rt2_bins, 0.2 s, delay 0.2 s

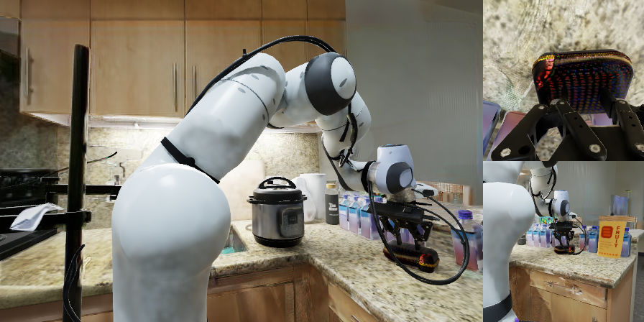R 774 -88 66, 30 -3 -95, 11 99 0, 46. Camera -77 -273 334, 61 79 3, 79 -61 -2

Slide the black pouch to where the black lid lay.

0 115 119 128 128 128 128 119
